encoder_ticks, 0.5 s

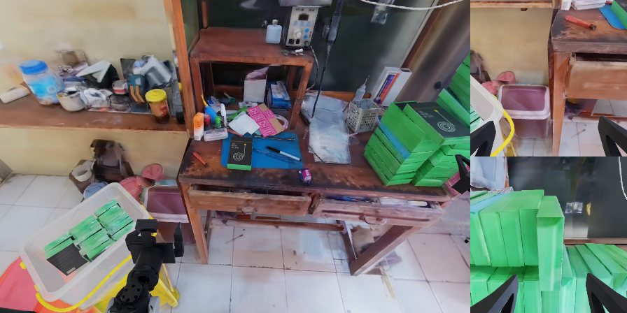R joints -22 -102 57 114 -3 -8 -37, 544 -511 242, 99 12 0, 0 -1 100, 60. L joints -30 4 3 -126 4 26 0, 453 249 26, 94 0 -34, 0 -100 0, 89. Torso joints -345. Base. Camera 158 58 629, 68 -1 -73, -1 -100 1
1795,882,2699,3347,2013,1960,1627,60,1706,2091,2081,610,2098,2344,2047,89,-345,0,0,2048

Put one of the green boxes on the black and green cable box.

1794,918,2681,3326,2022,1947,1661,61,1706,2091,2081,610,2098,2344,2047,89,-345,0,0,2048
